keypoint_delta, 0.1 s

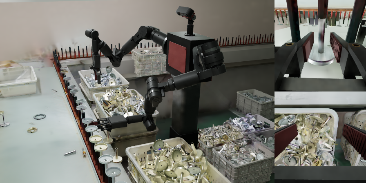R -296 711 2148, 2 100 2, -34 -1 94, 86. L -280 786 1567, -94 0 -35, 35 1 -94, 34. Camera 935, 0 34 94, 100 0 0

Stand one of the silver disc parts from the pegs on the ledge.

R500500500 L498500499498499506502499495
